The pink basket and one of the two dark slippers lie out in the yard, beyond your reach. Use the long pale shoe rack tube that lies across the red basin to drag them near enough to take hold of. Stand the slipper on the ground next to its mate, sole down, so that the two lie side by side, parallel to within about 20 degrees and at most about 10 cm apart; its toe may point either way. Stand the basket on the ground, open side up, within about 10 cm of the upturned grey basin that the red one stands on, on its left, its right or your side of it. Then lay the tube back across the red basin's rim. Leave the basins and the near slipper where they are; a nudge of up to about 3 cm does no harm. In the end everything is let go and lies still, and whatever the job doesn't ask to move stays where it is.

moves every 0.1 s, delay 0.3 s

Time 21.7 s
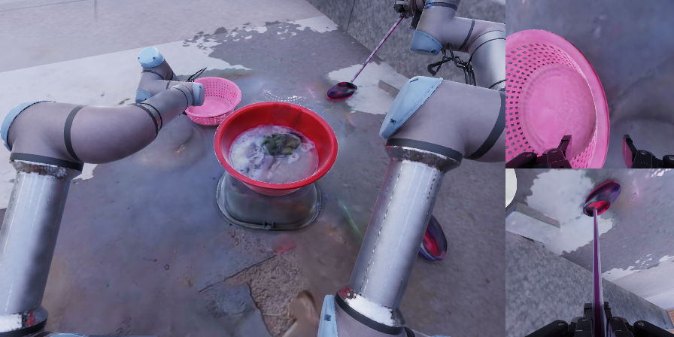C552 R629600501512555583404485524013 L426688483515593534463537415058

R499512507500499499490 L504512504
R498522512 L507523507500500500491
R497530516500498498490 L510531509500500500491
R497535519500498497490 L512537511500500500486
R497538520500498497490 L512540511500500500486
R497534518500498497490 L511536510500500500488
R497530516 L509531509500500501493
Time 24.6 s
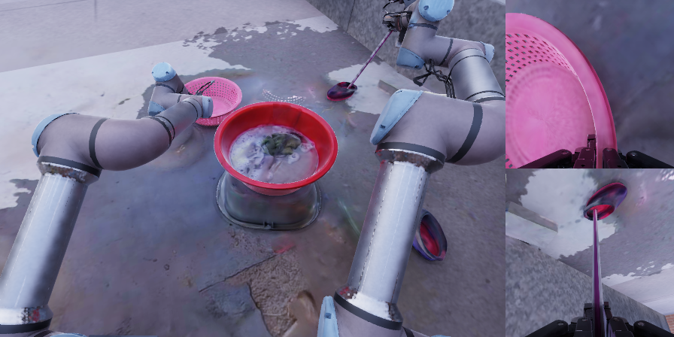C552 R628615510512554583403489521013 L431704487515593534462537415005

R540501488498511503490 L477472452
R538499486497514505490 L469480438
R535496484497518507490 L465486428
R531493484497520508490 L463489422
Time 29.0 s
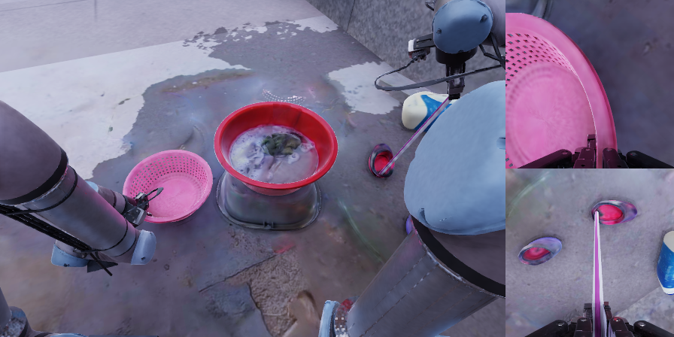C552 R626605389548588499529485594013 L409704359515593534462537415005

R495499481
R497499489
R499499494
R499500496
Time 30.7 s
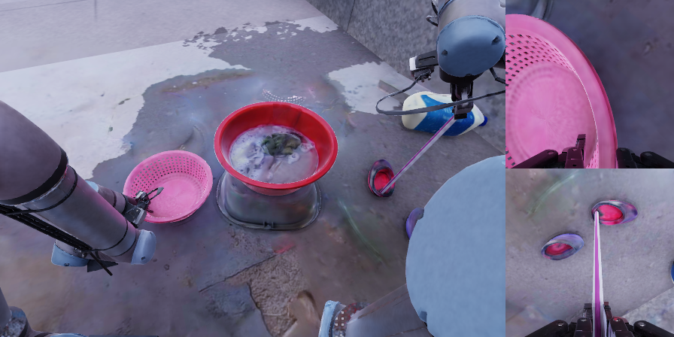C552 R620605372548588499525488596013 L409704359515593534462537415034

R493499443497491499490 L494464486
R496499443497491499490 L492449480
R499499443497491499490 L490439476
R501500444497490499490 L490434473
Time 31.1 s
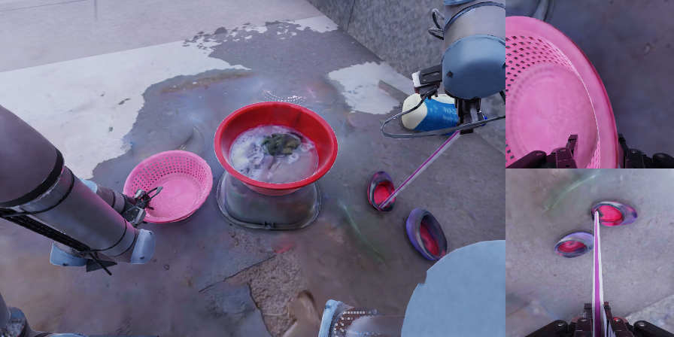C552 R617604359549587500517490598013 L409702359515593534462537415045

R503500444497490499490 L491442476
R503500444497490500490 L492452479
R504500445497491500490 L494468485
R503499446497491500490 L496481490
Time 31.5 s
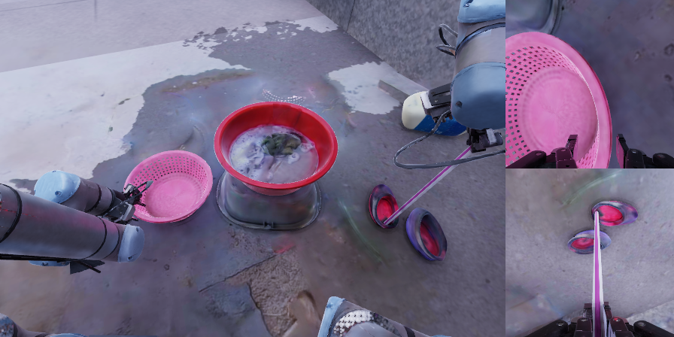C552 R616604345549587501510493599013 L407688354515593534462537415045

R502500454498493500490 L498491494
R502500462498494499490 L499496496
R501500475499496500490 L500499498
R501500485
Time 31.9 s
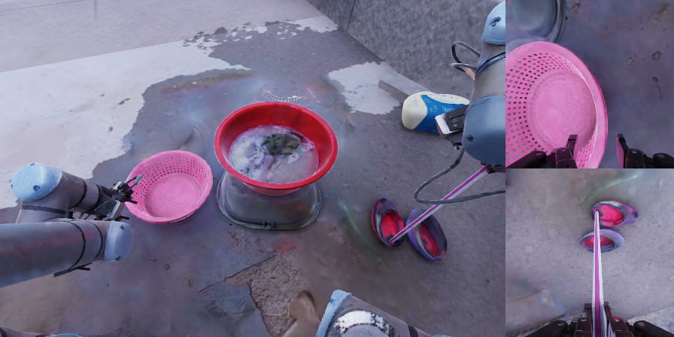C552 R617603330549587503501496600013 L405678350515593534462537415045

R500500492
R500500496 L500502500
L500503500
L500503500
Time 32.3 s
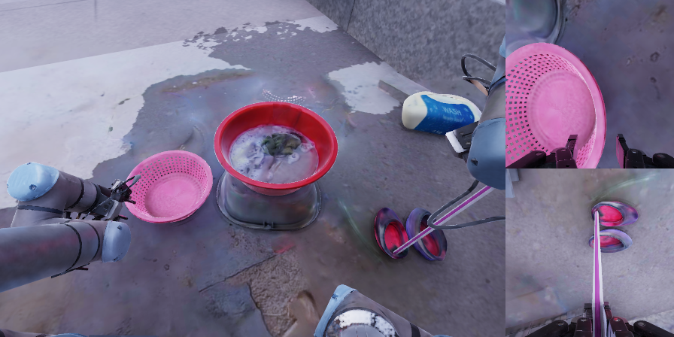C552 R617603325549587504498496600013 L405677350515593534462537415045

L500503500
L500503500
L500502500
hold
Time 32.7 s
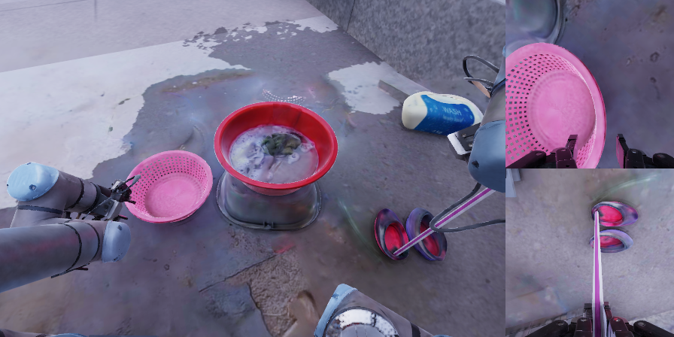C552 R617603324549587504498496600013 L405677350515593534462537415045

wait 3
R501496508
R501492515
R502477520
R502463522
R501446521
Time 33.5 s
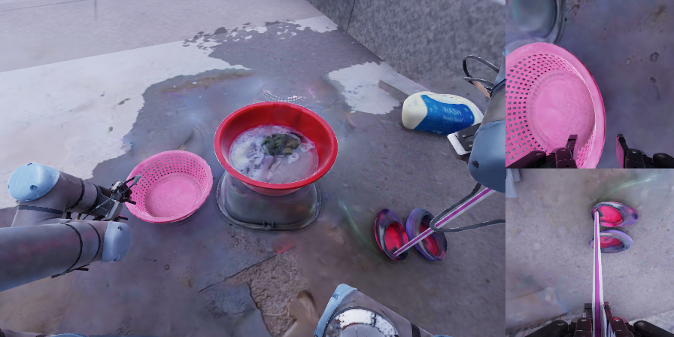C552 R617603325549587504497497600013 L405678350515593534462537415045

R501432518502500500490
R497435515507502501490
R494441512512503502490
R488460509520505504490
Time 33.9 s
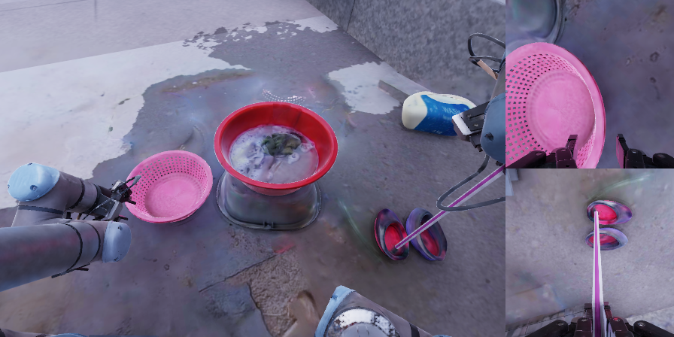C552 R618596329549587504497497600013 L405678350515593534462537415045

R485476507526507506490
R480490505534509508490
R477500505540510510490
R473507505544511511490
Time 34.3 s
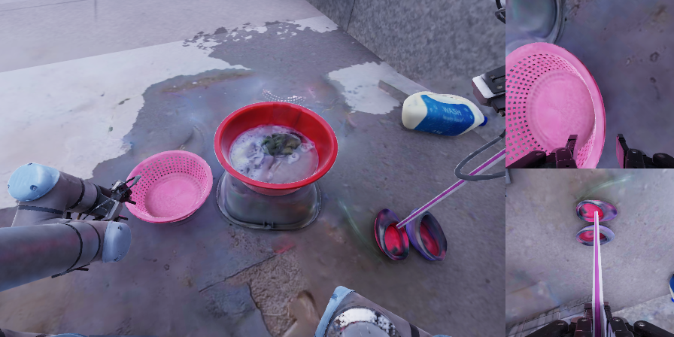C552 R617582332548587511500488599013 L405678350515593534462537415045

R471511505547512511490
R466514505548513513490
R463517505548514514490
R454522505547515517490
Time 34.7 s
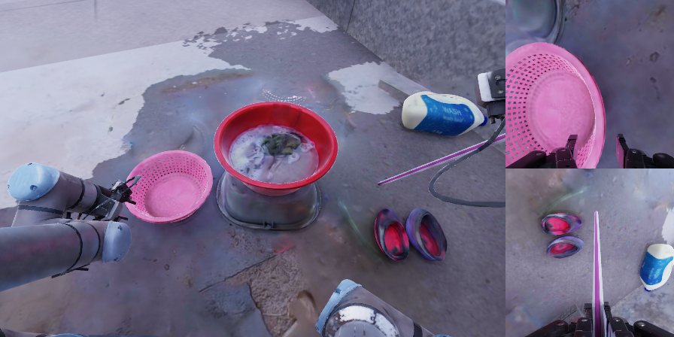C552 R611582334543582537511454588013 L405678350515593534462537415045

R447526505546516520490
R438531505542516523490
R431535504538516526490
R424540503532515529490
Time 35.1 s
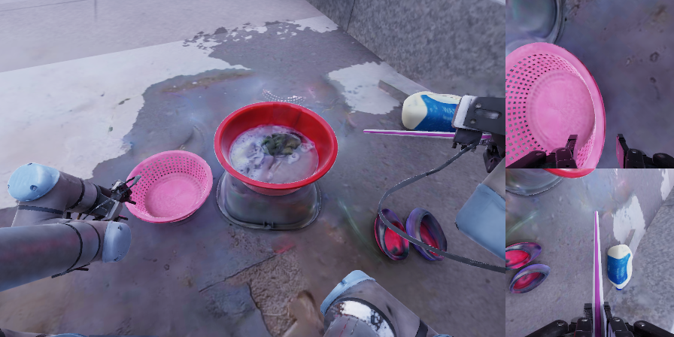C552 R602586335541569560526429565013 L405678350515593534462537415045

R419542502528515531490
R413546502522514534490
R409549502518512535490
R405550501515511536490
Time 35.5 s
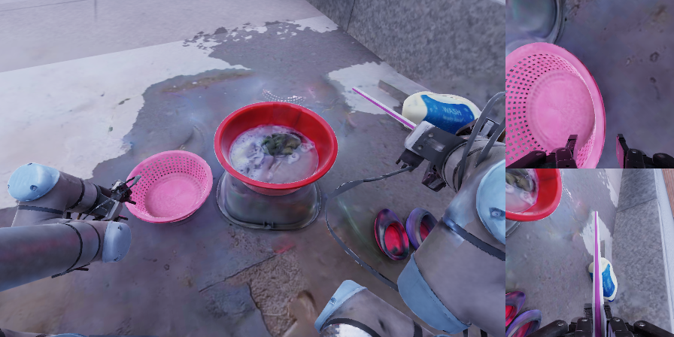C552 R587594337538555575547419535013 L405678350515593534462537415045

R403551501512510537490
R402552501510509537490
R401553501509508537490
R402553501508508537490
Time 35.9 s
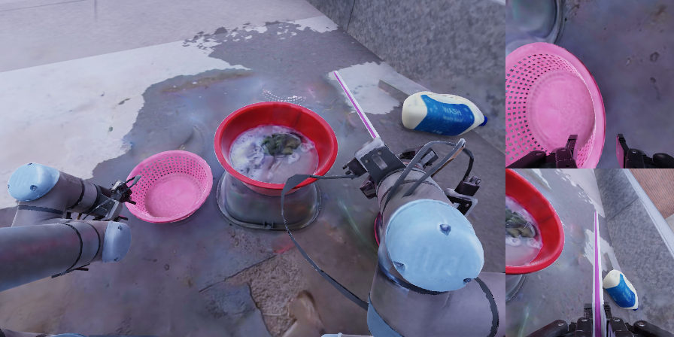C552 R566606338531552580572432516013 L405678350515593534462537415045

R402554501508508537490
R406554500507507536490
R409553501507507535490
R425553500506506529490
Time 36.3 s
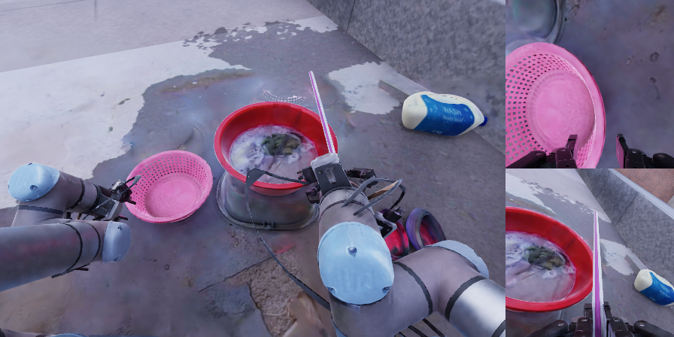C552 R543618340521553582590456505013 L405678350515593534462537415045

R439554500505505524490
R459550500503503516490
R474546500502502510490
R485538500501501506490
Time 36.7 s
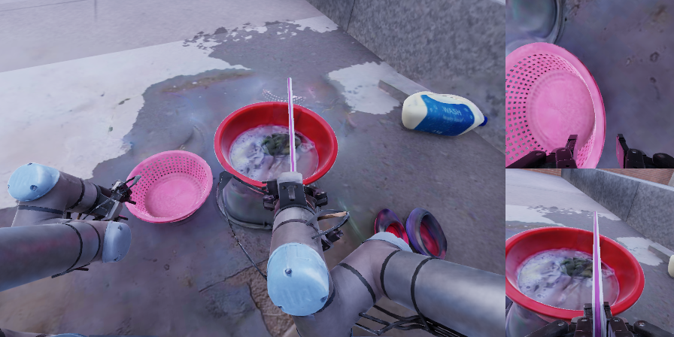C552 R521631340511552585599483498013 L405678350515593534462537415045

R493532499501501503490
R496522499
R498514499
R499508500
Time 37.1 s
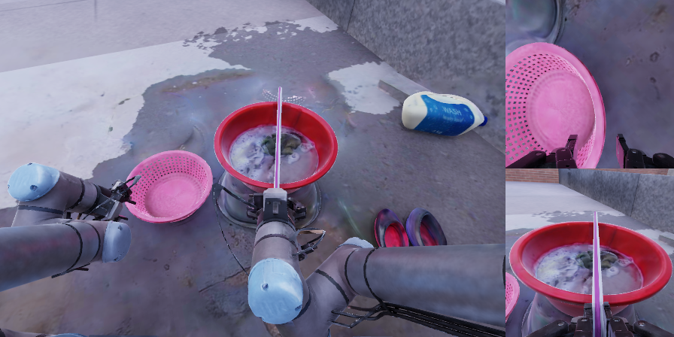C552 R514642341507551586600494496013 L405678350515593534462537415045

R499504500
hold
hold
hold
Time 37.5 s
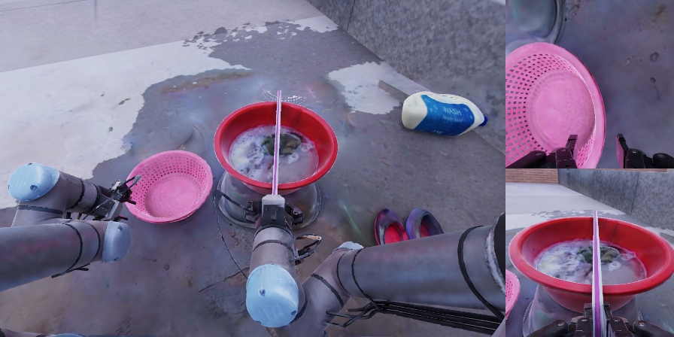C552 R513647341507551586600495495013 L405678350515593534462537415045

hold
R500500499500499500529
R500500499500499500529
R500500498500499500529
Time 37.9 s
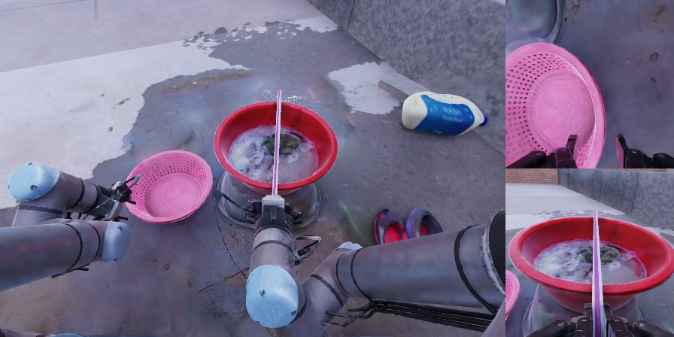C552 R513647341507550586600495495013 L405678350515593534462537415045

R500500498500500500529
R500494493500500500523
R499489488500500500506
R498479475
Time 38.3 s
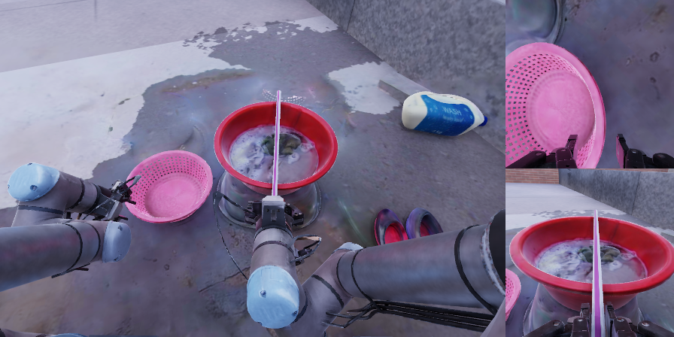C552 R513647340507551586600494496028 L405678350515593534462537415045

R498470464
R497465458
R498463455
R498468461
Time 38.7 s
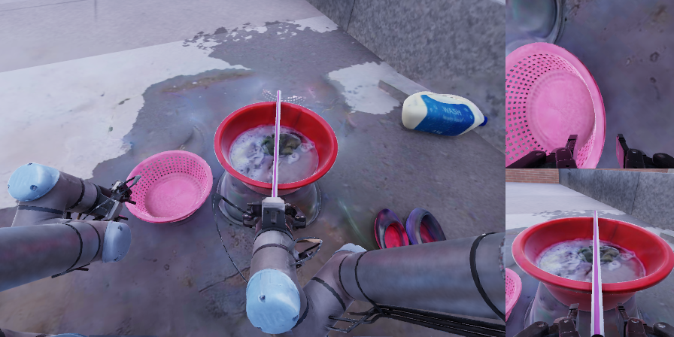C552 R513644337507551586600494496042 L405678350515593534462537415045

R499474468
R499481479
R499488488
R499493494
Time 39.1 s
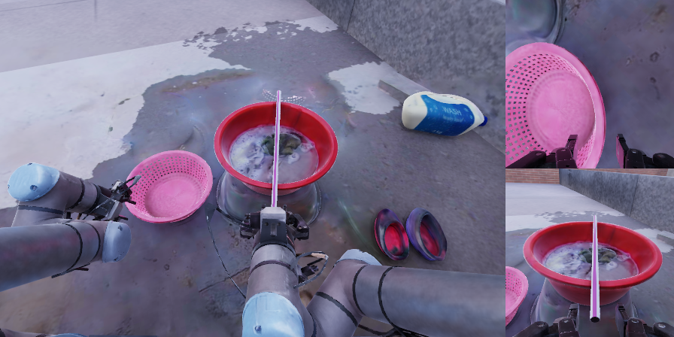C552 R512637327507551586600494496042 L405678350515593534462537415045

R499496497
R499497499
R499498499
R499498500
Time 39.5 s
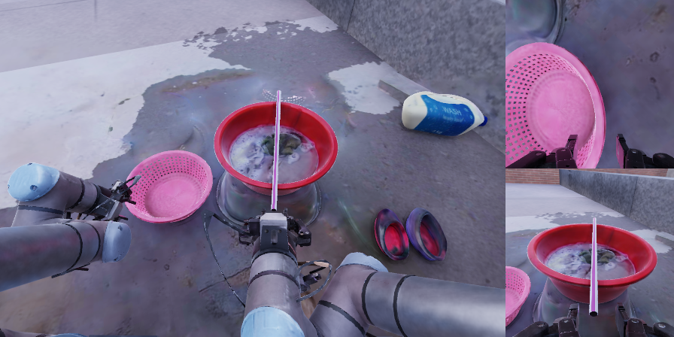C552 R512634323507551586600494496042 L405678350515593534462537415045

R499498500
R499498500
R500498500
hold
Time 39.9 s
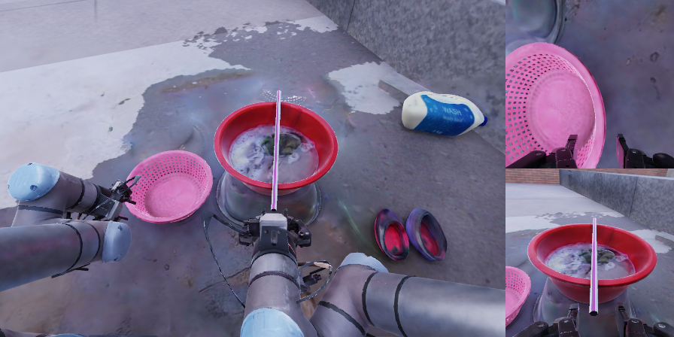C552 R512634323507551586600494496042 L405678350515593534462537415045

hold
hold
hold
hold
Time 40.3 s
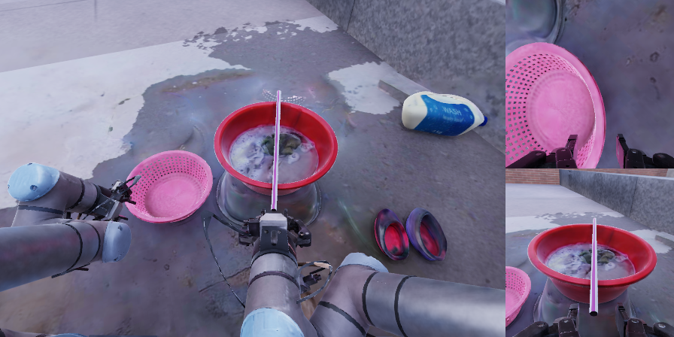C552 R512634323507551586600494496042 L405678350515593534462537415045

hold
hold
hold
hold
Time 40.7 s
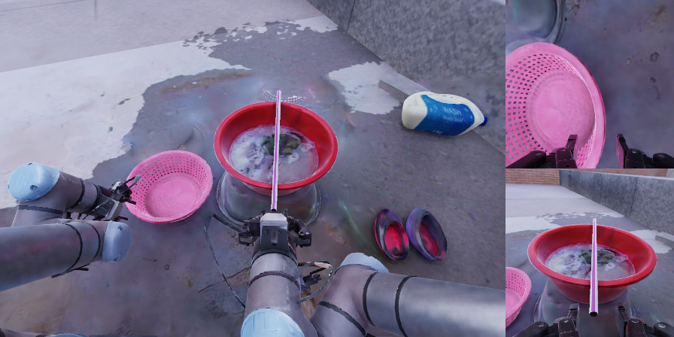C552 R512633323507551586600494496042 L405678350515593534462537415045

hold
hold
hold
hold
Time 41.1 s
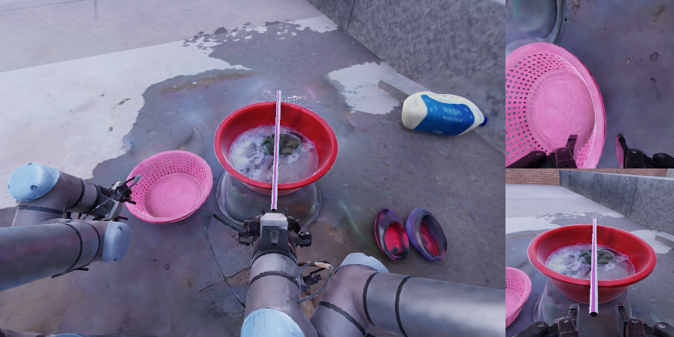C552 R512633323507551586600494496042 L405678350515593534462537415045

done
